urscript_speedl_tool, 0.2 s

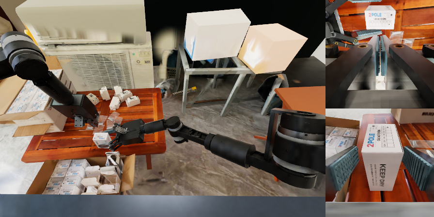R -273 645 359, -91 41 1, 0 -1 100, 61. L -280 532 367, 0 97 25, -100 0 1, 1. Base. Camera 704, 0 76 65, 100 0 0

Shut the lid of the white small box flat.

speedl(in_tool([0.078, -0.028, -0.105, 0.05, 0.03, 0.02]), a=5) # right
rq_move(67) # right
speedl(in_tool([0.000, 0.000, 0.000, 0.00, 0.00, 0.00]), a=5) # left
rq_move(249) # left
set_base([0.000, 0.000, 0.01])
